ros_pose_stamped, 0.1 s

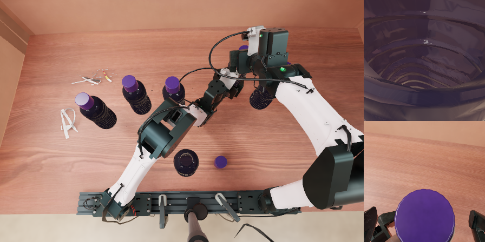R 480 -180 204, 75 11 -66, 14 -99 0, 91. L 484 -180 74, 75 -64 -14, -65 -76 1, 75. Camera 58 28 787, 31 1 -95, -2 -100 -2
right_pose: {position: {x: 0.4797, y: -0.1805, z: 0.2041}, orientation: {x: -0.908, y: -0.066, z: -0.414, w: 0.028}}
right_gripper: {position: 0.0909}
left_pose: {position: {x: 0.4837, y: -0.1805, z: 0.0741}, orientation: {x: 0.710, y: -0.259, z: 0.613, w: 0.228}}
left_gripper: {position: 0.0751}

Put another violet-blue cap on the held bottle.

right_pose: {position: {x: 0.4807, y: -0.1800, z: 0.2078}, orientation: {x: -0.904, y: -0.067, z: -0.420, w: 0.028}}
left_pose: {position: {x: 0.4836, y: -0.1806, z: 0.0741}, orientation: {x: 0.711, y: -0.259, z: 0.613, w: 0.228}}
left_gripper: {position: 0.0693}
